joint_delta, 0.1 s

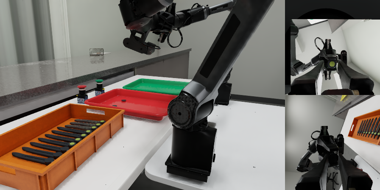R joints 22 69 -47 92 60 -33, 190 -7 318, 12 98 -13, 34 -16 -93, 20. L joints -16 68 -39 -91 63 -54, 186 25 313, 12 -98 -16, 94 6 32, 31. Camera -89 745 293, 39 -88 -27, -91 -41 0

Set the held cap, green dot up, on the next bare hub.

R500500500500500500494 L482503492493477499501
